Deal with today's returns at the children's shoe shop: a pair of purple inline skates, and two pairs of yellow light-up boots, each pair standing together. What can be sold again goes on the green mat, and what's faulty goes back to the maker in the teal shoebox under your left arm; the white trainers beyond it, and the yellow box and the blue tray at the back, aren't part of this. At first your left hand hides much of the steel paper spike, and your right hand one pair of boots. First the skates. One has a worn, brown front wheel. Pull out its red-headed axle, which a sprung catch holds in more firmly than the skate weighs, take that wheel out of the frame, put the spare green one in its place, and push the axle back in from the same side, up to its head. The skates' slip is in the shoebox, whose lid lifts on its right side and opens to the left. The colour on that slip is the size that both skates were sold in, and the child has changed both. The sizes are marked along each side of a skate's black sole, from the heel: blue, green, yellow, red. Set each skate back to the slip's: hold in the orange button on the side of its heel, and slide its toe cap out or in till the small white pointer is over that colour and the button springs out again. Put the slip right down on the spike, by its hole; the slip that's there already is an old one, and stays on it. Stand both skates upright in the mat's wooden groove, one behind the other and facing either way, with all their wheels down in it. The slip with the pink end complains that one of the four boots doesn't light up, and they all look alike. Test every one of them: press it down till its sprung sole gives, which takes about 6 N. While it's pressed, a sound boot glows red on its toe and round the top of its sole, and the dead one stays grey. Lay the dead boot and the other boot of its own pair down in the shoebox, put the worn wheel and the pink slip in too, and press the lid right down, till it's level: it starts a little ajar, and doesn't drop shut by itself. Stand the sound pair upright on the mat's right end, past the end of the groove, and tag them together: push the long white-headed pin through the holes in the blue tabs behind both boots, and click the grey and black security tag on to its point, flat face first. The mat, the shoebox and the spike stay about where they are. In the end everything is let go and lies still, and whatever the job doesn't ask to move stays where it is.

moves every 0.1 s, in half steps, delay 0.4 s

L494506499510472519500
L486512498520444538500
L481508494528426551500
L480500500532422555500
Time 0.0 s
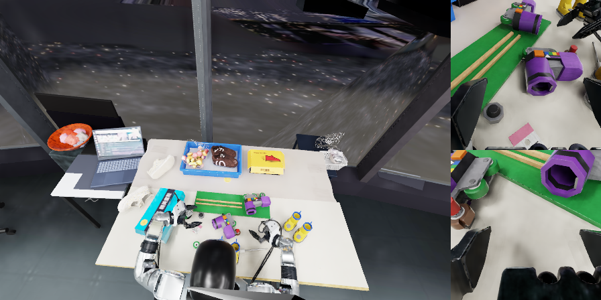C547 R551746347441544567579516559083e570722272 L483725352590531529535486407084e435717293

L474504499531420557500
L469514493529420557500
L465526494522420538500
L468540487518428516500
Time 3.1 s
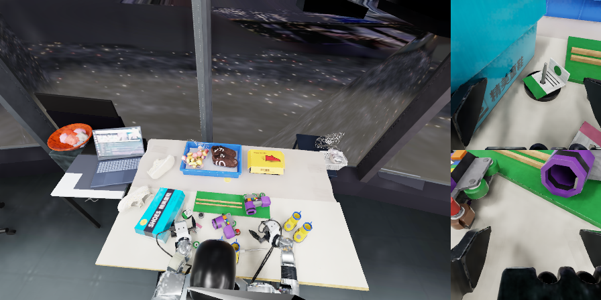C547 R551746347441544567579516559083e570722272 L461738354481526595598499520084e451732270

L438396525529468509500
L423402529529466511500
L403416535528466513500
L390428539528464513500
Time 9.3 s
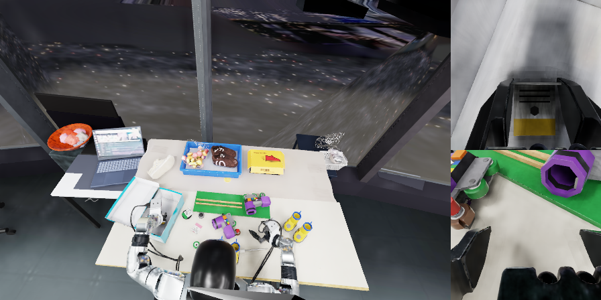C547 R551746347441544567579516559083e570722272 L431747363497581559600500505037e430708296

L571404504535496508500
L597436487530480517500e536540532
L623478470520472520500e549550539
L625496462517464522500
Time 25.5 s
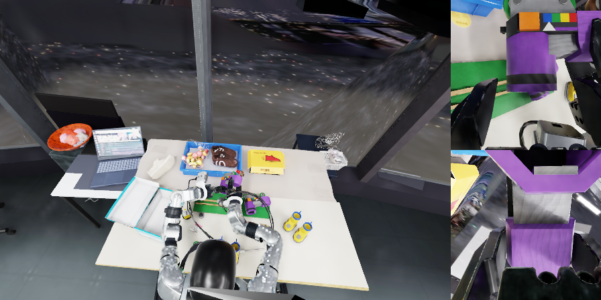C547 R524702387501506600434425505051e557694313 L507707378574545550565433464059e457700322

R442514392457418545490 L475508459558536494500
R441512388465414546490 L481524405555542510500
R447510385471412548490 L488520379556544518500
R459514384477414549490 L491518364559546522500
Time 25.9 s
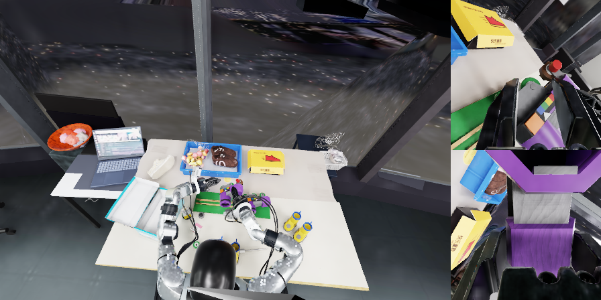C547 R523707374466526590447415505051e572691302 L504698385589509544539435435028e453697322

R465514381482414550490 L494518360559546522500
R470518379483414548490 L493520362559546522500
R474524378481414546490 L489518364559544522500
R489516417483444530490 L490506413542528511500
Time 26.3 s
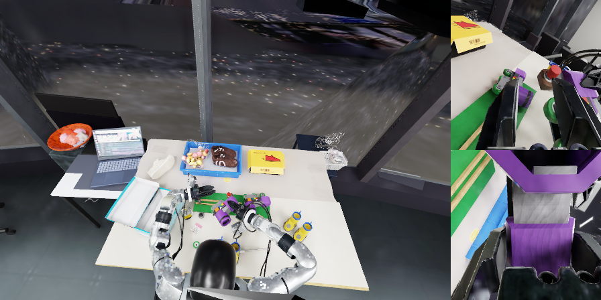C547 R515710356423527558468405500051e579688294 L500703370597503524523461411028e445703315

R501510458487474513490 L496498460523514504500e490508481
R505496487493496507490e501512494 L497494494508502499500
R499494494495500507490e502512496 L494500503
R497494494497498506490 L494504503
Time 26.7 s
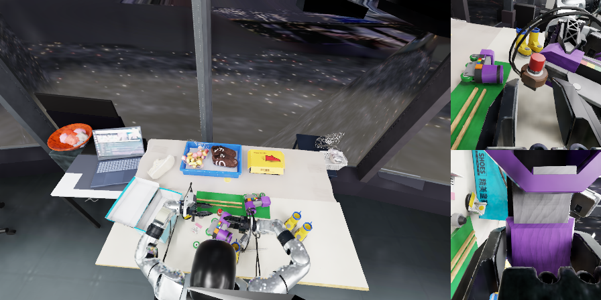C547 R509713337401505512494400498051e576693297 L498707347599513499500492400028e436707306

R497490494497498506490 L494504503
R497492494497498506490 L494504503
R500496498 L496502502
R500496498
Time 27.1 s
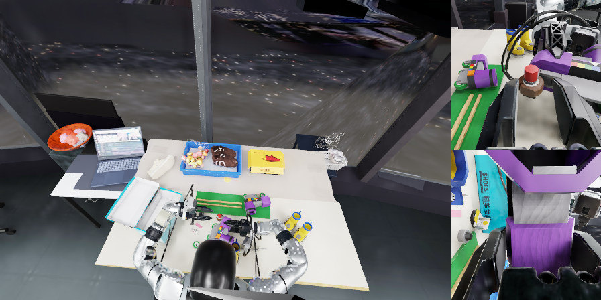C547 R510715335400504507496400500051e575696298 L499706344599513495495500400028e435707304

hold
hold
hold
hold
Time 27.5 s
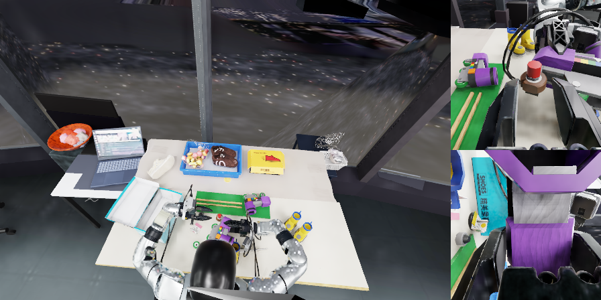C547 R510714334400502506498400501051e575696298 L498707344599513496496499400028e435708303

hold
L530506497
L560512495502500496500
L565514491
L551510492
L528504495
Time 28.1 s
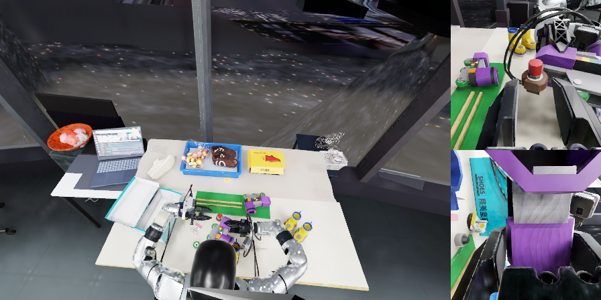C547 R510714334400501506499400501051e575696298 L498707344599513497497499400028e435708304

L515500494
L508498495500504500481
L508498495500504500481
L508498495500504500490
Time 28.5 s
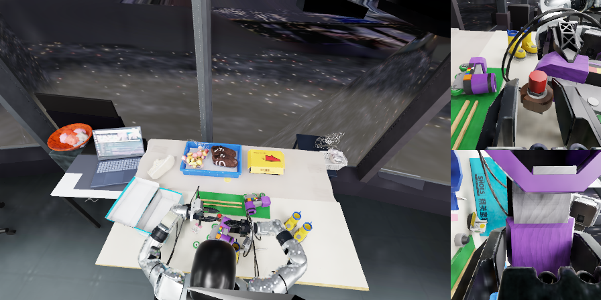C547 R510714334400501506499400501051e575696298 L507709344599511497497499400028e438711305

L506500497500502498494
L506498497500502498494
L504498498500502498494
L504498496500502500504
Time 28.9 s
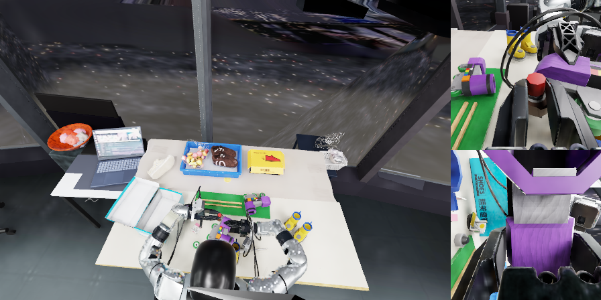C547 R510714334400501506499400501051e575696298 L507709344599512496496499400015e439711306

L504498498
L504498498
L502498498
hold
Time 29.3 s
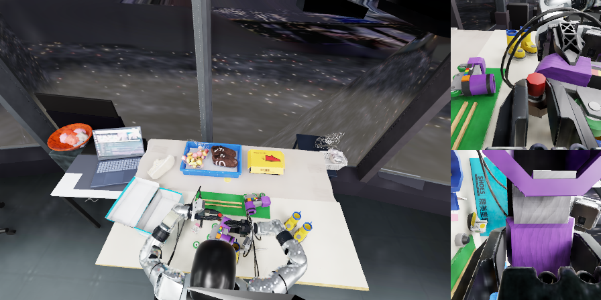C547 R510714334400501506499400501051e575696298 L508709344599512496497499400015e439711306

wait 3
L500492498
L498486496
L496476496
L496468496
L496458498
R500506500 L498450496
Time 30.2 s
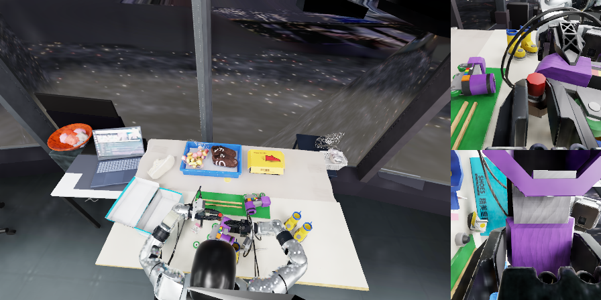C547 R510714334400501506499400501051e575696298 L508709344599513497497499400015e439710306

R500512500499500494490 L498438496503502494500
R502516500499500492490 L498426496505502493500
R504522500497500490490 L500434498507502491500
R504530498497502488490 L502446496509502489500
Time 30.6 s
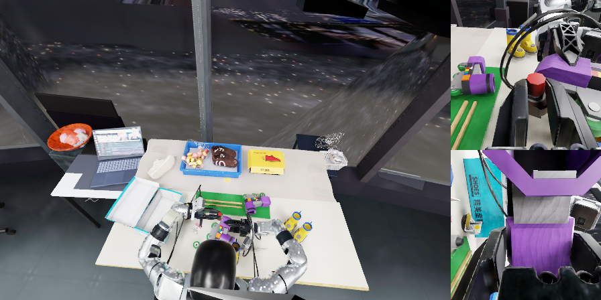C547 R509712334400497505503400501051e575696298 L507706344599515497497497400015e438708307

R506536497494502487490 L502458496509504487500
R502496500 L498490500502500498490
R502488502 L496496502500498498504
R502492504 L494496505
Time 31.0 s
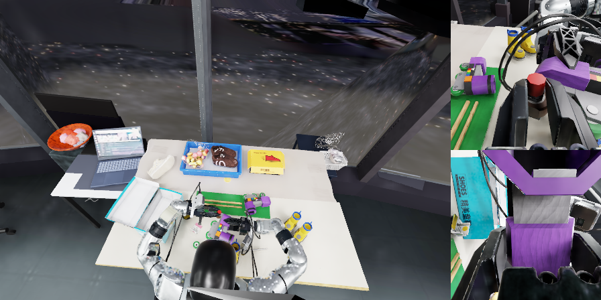C547 R509711335400498505502400500051e575696298 L507700344599515497497497400015e438705309

R500492502 L494496503
R500494502 L496498502
R500496502
hold
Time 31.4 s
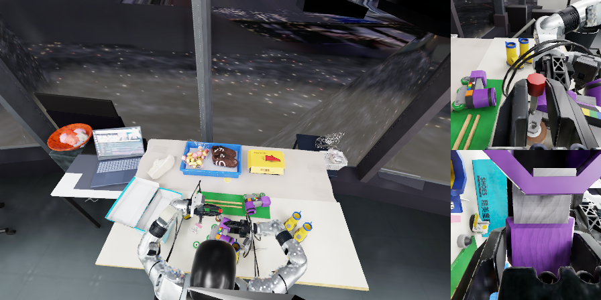C547 R509714334400502505498400502051e575696298 L508697343599512495495500400015e438705309

hold
hold
hold
L466504506501496506500
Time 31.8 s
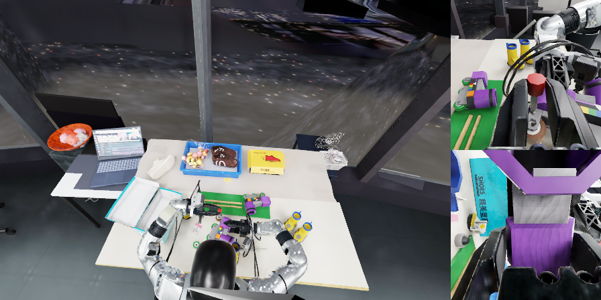C547 R509714334400501506499400501051e575696298 L507696343599511496496500400015e437704308

L435506513503492510500
L412530506507486525500
L409550494510482539500
L416588483510490555500
L427606480509502559500
L432624482505510562500
L430638482501512566500
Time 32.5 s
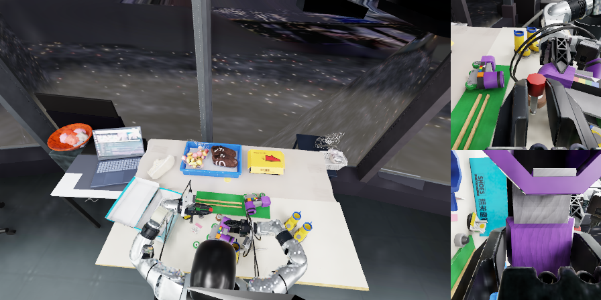C547 R509714334400501506499400501051e575696298 L496700345598521503503500400015e432701304

L428638484500512568500
L426638482500510570500
L425620480497502581500
L425602478496496589500
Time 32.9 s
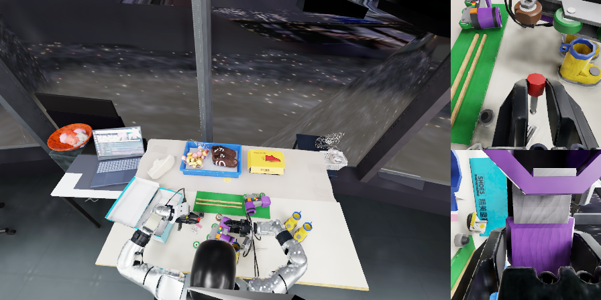C547 R509714334400501506499400501051e575696298 L483718341585553504502504400015e426697297

L431580480496488591500
L433572479496484589500
L450564483497488565500
L464558486497492543500
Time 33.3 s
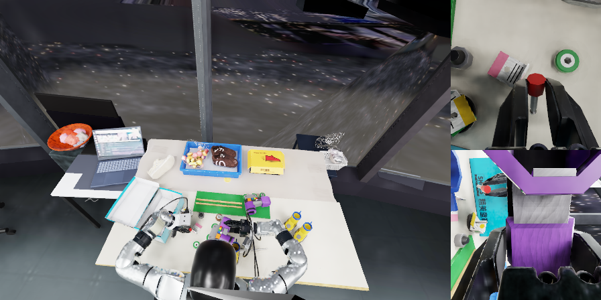C547 R509714334400501506499400501051e575696298 L471739338555583499495503400015e426697297

L477538491498494520500
L488518499501498510500
L492506503503498506517
L494506501500500504517
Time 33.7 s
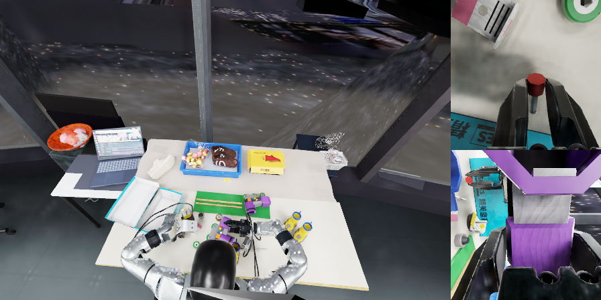C547 R509714334400501506499400501051e575696298 L463750335515599500501500400015e429696302

L496504502500500504512
L498502502
hold
hold
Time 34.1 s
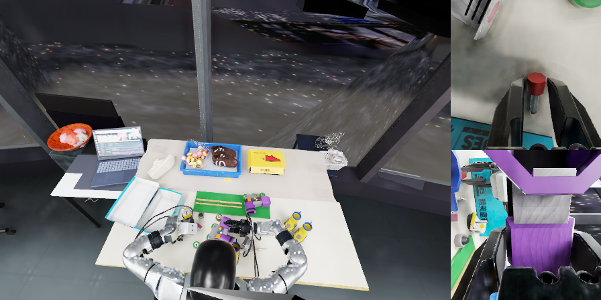C547 R509714334400501506499400501051e575696298 L461753334509600499502499400025e430698302

hold
hold
hold
hold
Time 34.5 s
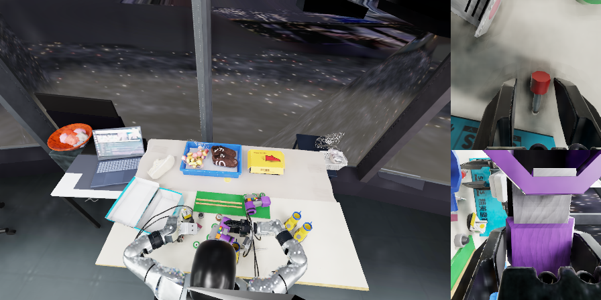C547 R509714334400501506499400501051e575696298 L461753335508600500502499400031e430698303

hold
L517460506500506482512
L534420514498512466512
L561400525497522436507
L582402533497528418500
L592404534496526412500
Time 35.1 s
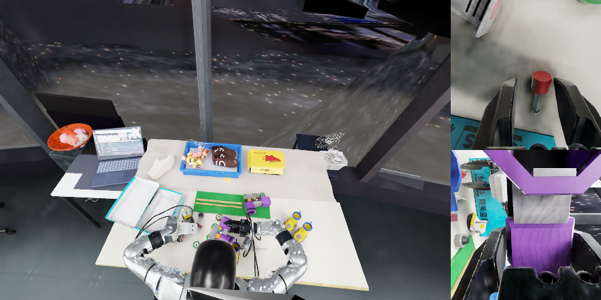C547 R509714334400501506499400501051e575696298 L461753335508600500502500400034e430698303

L596398533494524414500e521506530
L600392527492520424500e531498543
L601388521487516435500
L606394512482514444500
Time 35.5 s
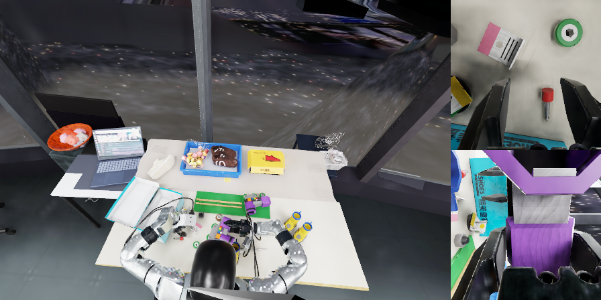C547 R509714334400501506499400501051e575696298 L471738339541591494489499401043e429695302

L604392512482510446500
L563428509486504465500
L525462505492500481500e511490511
L502484502497500492500
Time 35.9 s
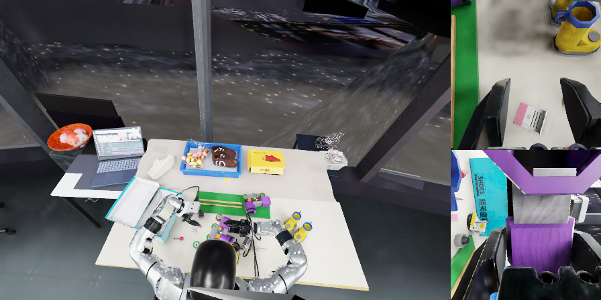C547 R509714334400501506499400501051e575696298 L489720344574565484477502403043e435696309

L502490500
L502490500
L502490500
L502490500
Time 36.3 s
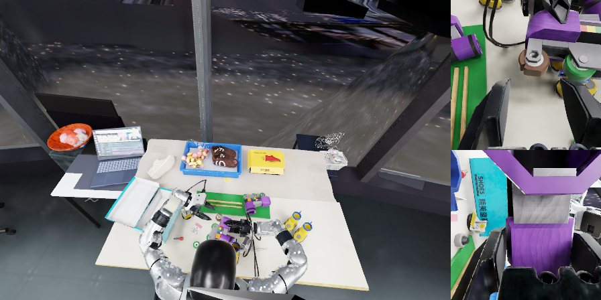C547 R509714334400501506499400501051e575696298 L499711345583550477474499404043e441696315

L500494502
hold
hold
hold
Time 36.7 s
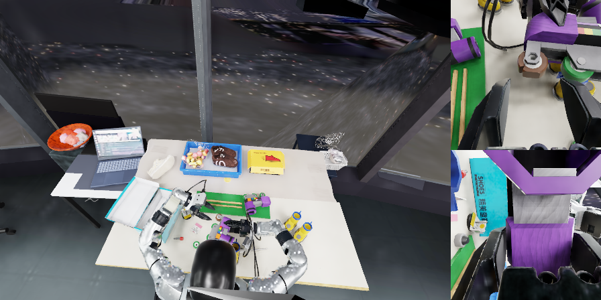C547 R509714334400501506499400501051e575696298 L499710345584549476473499404043e441695315

hold
L525514493
L551528488
L553534484
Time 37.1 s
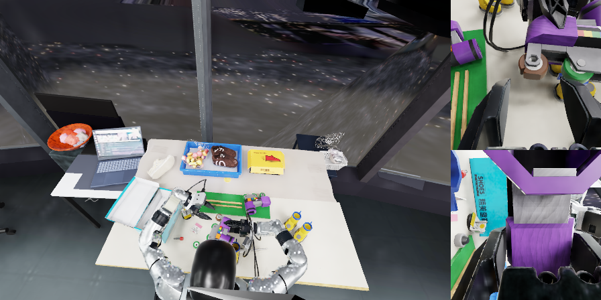C547 R509714334400501506499400501051e575696298 L499709345584548476473500404043e441695315

L539532486
L517520494
L509514495
L504510498498500504460
L502508498498500502460
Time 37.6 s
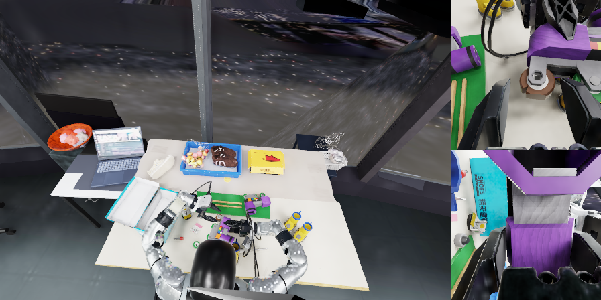C547 R509714334400501506499400501051e575696298 L506712344585547477473501404043e443697316

L502508496498500502469
L502508496498500502469
L502508498498500502469
L500506500
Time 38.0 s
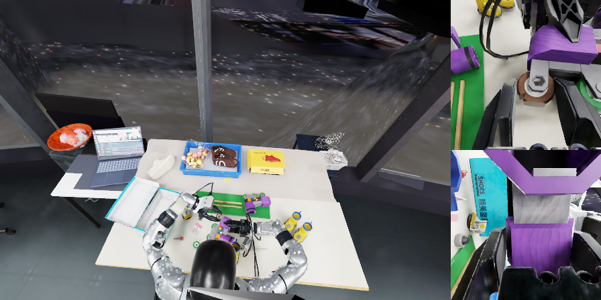C547 R509714334400501506499400501051e575696298 L508713344585547477473500404031e443698316

L500506500
L500504500
L498504500
hold
